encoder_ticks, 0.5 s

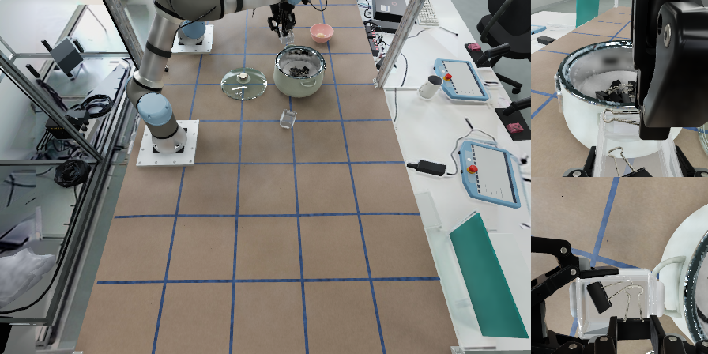R joints 126 -53 62 -99 -91 19, 527 171 182, -1 -1 -100, 30 -95 1, 31. L joints -67 -102 -127 -51 28 102, 532 195 148, 27 -85 -46, -95 -30 0, 64. Camera 429 -1113 1015, 0 48 -88, 100 0 0
3483,1442,2749,919,1015,2263,31,1286,888,598,1469,2368,3206,64

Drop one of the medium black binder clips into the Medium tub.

3481,1441,2751,918,1015,2263,0,1286,888,598,1469,2368,3206,24
